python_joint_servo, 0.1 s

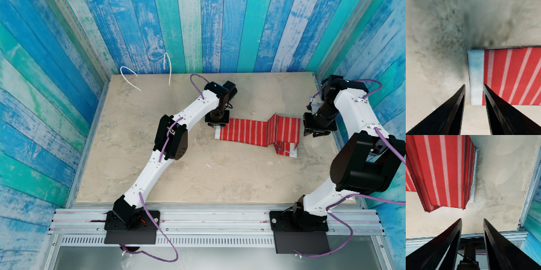R joints -12 96 82 -76 0 -5, 294 -366 149, -1 0 -100, -14 -99 0, 32. L joints -38 156 148 -79 0 -32, 412 -21 23, 4 -4 -100, -11 -99 3, 31. Camera -108 22 852, 49 2 -87, 1 -100 -2
right.servo_j([-0.213, 1.681, 1.432, -1.325, -0.005, -0.080])
right.gripper.move(0.032)
left.servo_j([-0.671, 2.714, 2.584, -1.383, -0.003, -0.562])
left.gripper.move(0.031)

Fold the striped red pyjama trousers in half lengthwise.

right.gripper.move(0.030)
left.servo_j([-0.666, 2.720, 2.575, -1.365, -0.005, -0.575])
left.gripper.move(0.030)
